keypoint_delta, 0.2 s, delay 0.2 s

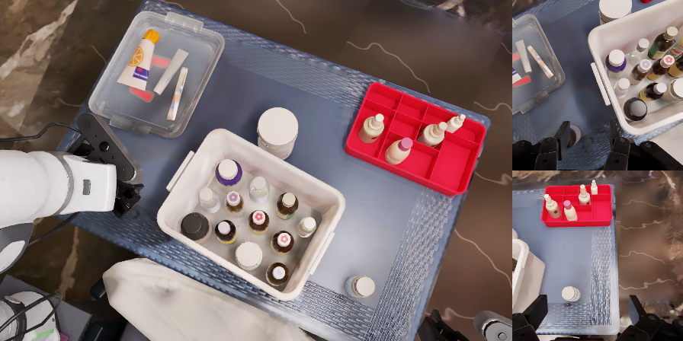R 307 719 -52, 18 88 44, 91 2 -42, 88. L -229 795 198, 26 93 26, 62 5 -78, 47. Camera 1113, 0 97 26, 100 0 0

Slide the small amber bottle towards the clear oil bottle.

L578517489497503472511505492
